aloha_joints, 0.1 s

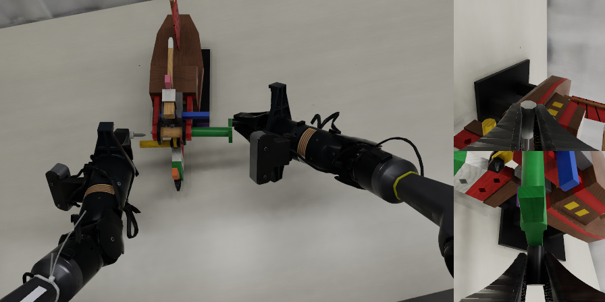R joints 21 107 -49 -52 -30 -20, 395 -53 121, 58 64 -50, 71 -9 70, 12. L joints -31 95 -37 -43 -29 -63, 387 149 138, 86 -13 -50, 49 -7 87, 11. Camera 76 18 904, 33 -4 -94, -13 -99 0
[-0.543, 1.666, -0.642, -0.747, -0.505, -1.104, 0.11, 0.372, 1.871, -0.854, -0.910, -0.532, -0.351, 0.12]

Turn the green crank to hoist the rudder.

[-0.543, 1.666, -0.642, -0.747, -0.505, -1.104, 0.00, 0.368, 1.848, -0.882, -0.945, -0.507, -0.321, 0.00]
